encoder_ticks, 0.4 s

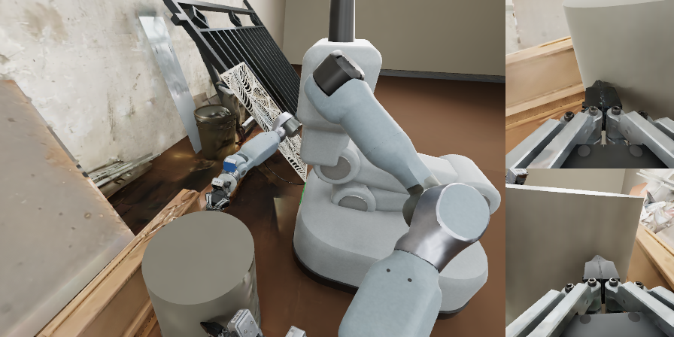R joints -35 85 -42 71 17 10 -28, 312 364 307, -3 99 -13, 99 5 14, 0. L joints 115 -58 -81 -65 -44 -33 68, 174 627 302, 93 -21 -30, -27 -95 -18, 0. Camera 0 819 860, 26 -80 -55, -95 -31 0
1655,3018,1573,2855,2241,2158,1729,0,3357,1386,1125,1303,1553,1673,2826,0

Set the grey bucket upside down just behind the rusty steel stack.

1665,2972,1549,2941,2270,2143,1740,0,3374,1355,1109,1216,1564,1694,2840,0
